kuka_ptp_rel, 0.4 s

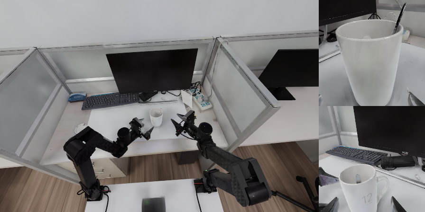R joints 10 67 17 52 -33 6, 316 -152 166, 73 69 1, 68 -72 -11, 53. L joints -35 106 30 72 10 3, 347 17 72, 69 -72 -10, -72 -69 1, 88. Camera -104 -45 798, 63 -2 -77, -6 -100 -2

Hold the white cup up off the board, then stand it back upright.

R: GRIP(52.3)
L: PTP_REL {A1 -2.14, A2 7.55, A3 10.10, A4 -2.25, A5 -1.90, A6 -0.39}
